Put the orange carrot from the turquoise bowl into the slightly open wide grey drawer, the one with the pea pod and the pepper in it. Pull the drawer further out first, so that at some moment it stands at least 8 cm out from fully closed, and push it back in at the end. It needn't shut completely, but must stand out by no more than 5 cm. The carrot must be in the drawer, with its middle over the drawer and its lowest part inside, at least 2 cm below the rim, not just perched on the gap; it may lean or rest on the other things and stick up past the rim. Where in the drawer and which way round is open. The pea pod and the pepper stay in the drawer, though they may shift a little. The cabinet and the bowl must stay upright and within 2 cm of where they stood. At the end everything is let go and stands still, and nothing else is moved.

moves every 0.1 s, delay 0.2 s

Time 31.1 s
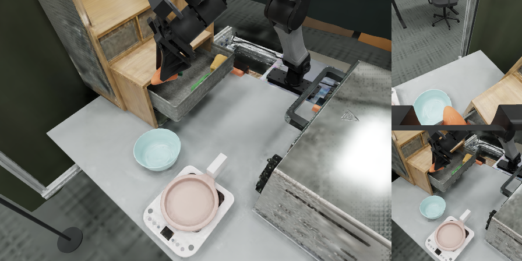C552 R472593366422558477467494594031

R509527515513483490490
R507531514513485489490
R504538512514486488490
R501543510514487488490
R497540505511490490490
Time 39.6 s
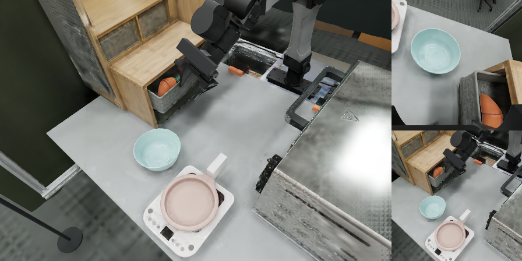C552 R485619377435571472431461560049

R489513503501498496500
R490513501501498496500
R491513499501498496500
R493514497500498496500
R494513496500498496500
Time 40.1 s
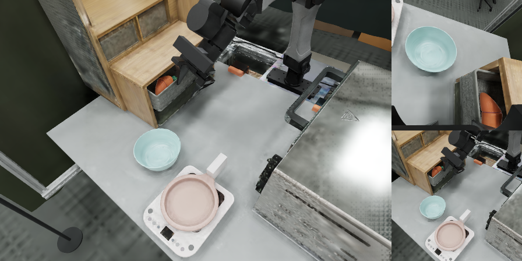C552 R483619379435571472430460560049

R495514496500499496500
R495514496500499496500
R496513496500499496500
R498509497500499497500
R500504498
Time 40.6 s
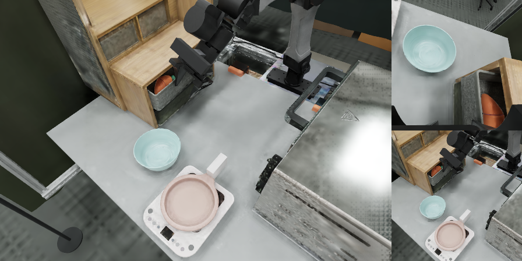C552 R481621379436572472430461560049

hold
R501498499
hold
hold
hold
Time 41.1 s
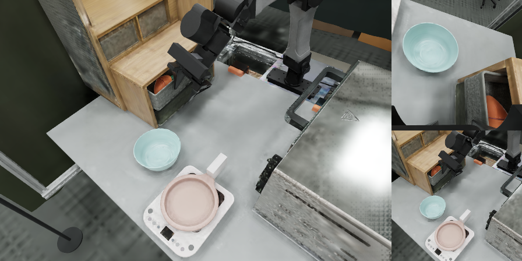C552 R481622379438573471429462559049

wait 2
R512496491
R523491483499500499500
R523489481
R528474481493500500525
R531461486488502500525
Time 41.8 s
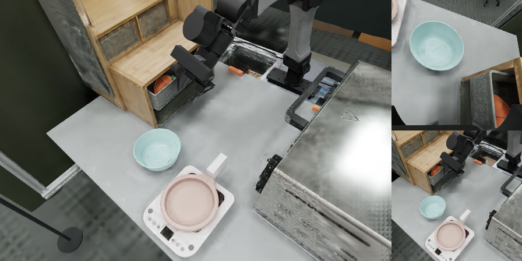C552 R485623376440575471427464557049

R536446488482502499512
R540435486477501499500
R530449489481501500500
R519469491487501500500
R511489495494501499500
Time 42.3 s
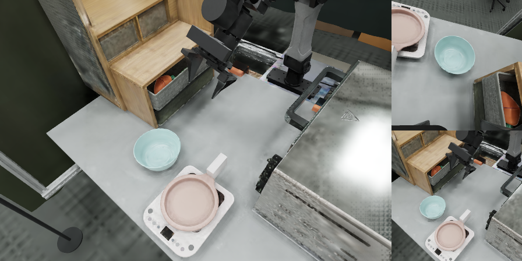C552 R496610372443573462426473561074

R508499496497500498500
R507498496
R507498497
R506498498
R504498499
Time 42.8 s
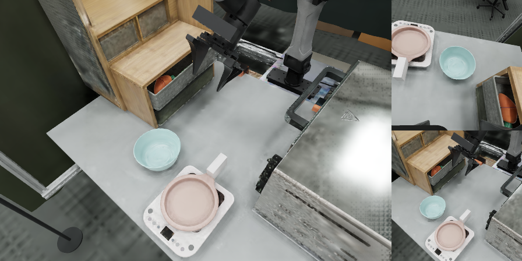C552 R498605370442570457426478563074

R503498501
R502499502
R502499502
R501502501
R500504501
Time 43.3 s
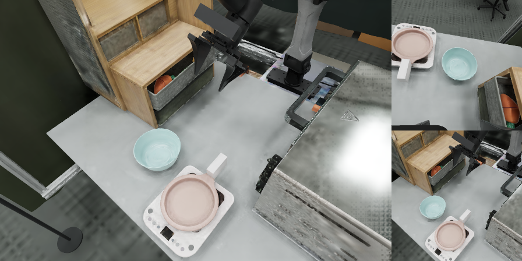C552 R499604370442569456426479564074

R500505500
R500504500
R499503500
hold
hold
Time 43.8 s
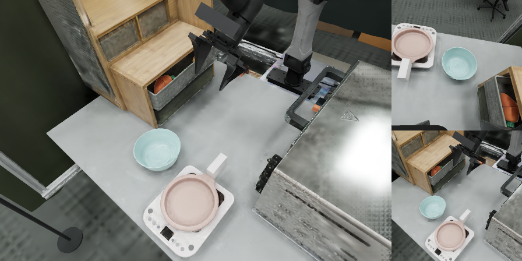C552 R500604370443569456426479564074

hold
hold
hold
hold
hold
